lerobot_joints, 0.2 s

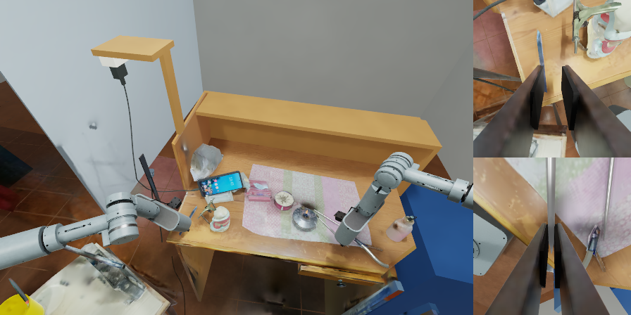R joints 12 55 3 -77 74 77 3, 637 -346 62, 0 0 -100, 64 -77 0, 5. L joints 0 66 -10 -93 -42 67 -43, 696 179 88, 39 -21 -90, -47 -88 1, 19. Base. Camera 301 0 757, 72 0 -69, 0 -100 0
{"right_j1.pos": 12.3, "right_j2.pos": 54.7, "right_j3.pos": 3.2, "right_j4.pos": -76.8, "right_j5.pos": 74.3, "right_j6.pos": 76.8, "right_j7.pos": 3.1, "right_grip.pos": 6, "left_j1.pos": -0.4, "left_j2.pos": 65.6, "left_j3.pos": -10.3, "left_j4.pos": -93.2, "left_j5.pos": -42.0, "left_j6.pos": 66.8, "left_j7.pos": -42.8, "left_grip.pos": 21, "forward.pos": 0.0, "left.pos": 0.0, "turn_left.pos": 0.0}

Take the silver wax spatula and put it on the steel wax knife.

{"right_j1.pos": 14.6, "right_j2.pos": 56.9, "right_j3.pos": 3.4, "right_j4.pos": -76.9, "right_j5.pos": 75.5, "right_j6.pos": 79.3, "right_j7.pos": -2.9, "right_grip.pos": 0, "left_j1.pos": -2.7, "left_j2.pos": 66.1, "left_j3.pos": -10.4, "left_j4.pos": -94.2, "left_j5.pos": -45.4, "left_j6.pos": 66.5, "left_j7.pos": -37.6, "left_grip.pos": 20, "forward.pos": 0.0, "left.pos": 0.0, "turn_left.pos": 0.0}
